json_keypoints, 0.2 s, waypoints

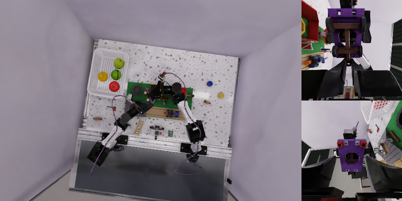R 351 74 208, -14 99 -5, -7 -6 -100, 86. L 289 62 212, 72 -70 -2, 8 6 99, 14. Camera 274 52 1429, 4 1 -100, 13 -99 -1
{"right": {"points": [367.2, -44.4, 214.8, 354.2, 77.7, 260.8, 346.8, 70.8, 155.7]}, "left": {"points": [203.5, 145.4, 213.9, 290.8, 62.7, 229.0, 288.1, 60.6, 195.2]}}

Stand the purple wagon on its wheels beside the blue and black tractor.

{"right": {"points": [367.5, -44.6, 215.8, 352.8, 76.4, 244.5, 347.8, 71.6, 173.6]}, "left": {"points": [203.0, 145.0, 214.9, 289.7, 61.9, 223.5, 288.1, 60.6, 203.6]}}
